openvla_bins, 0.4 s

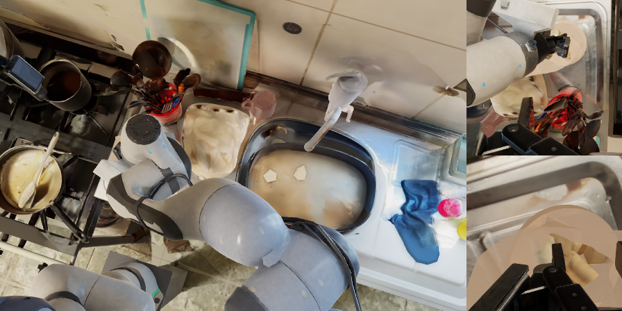R -267 36 1125, -26 26 93, -82 -57 -7, 43. L -370 -113 718, 19 38 91, -93 -24 30, 88. Camera 1368, 0 -23 -97

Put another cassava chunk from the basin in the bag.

128 128 127 128 128 128 125 128 128 128 128 128 128 255
